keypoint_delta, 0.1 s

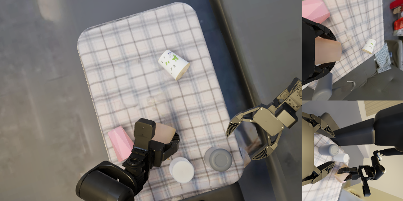R 242 1014 -50, -62 37 -69, -74 0 67, 87. L 37 1102 -4, 36 81 46, 93 -27 -25, 76. Camera 1169, 0 100 9, 100 0 0

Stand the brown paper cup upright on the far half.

R500500500503500497496500503 L496480504499494509508505488
